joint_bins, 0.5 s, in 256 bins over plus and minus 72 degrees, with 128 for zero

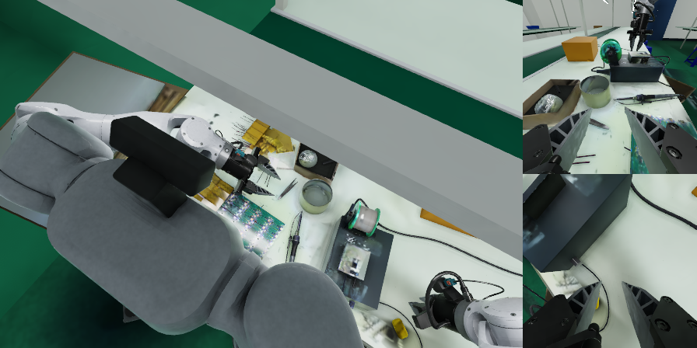R joints -21 19 -12 -101 30 16 53, 208 -473 69, 11 22 -97, 78 -62 -5, 30. L joints 77 -33 -35 -120 -31 15 -23, 270 -26 95, 18 -86 -48, -98 -21 0, 49. Camera 3 -156 820, 35 22 -91, 53 -85 0

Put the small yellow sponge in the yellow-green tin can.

122 137 119 123 112 111 118 117 128 128 128 128 128 128 128 154
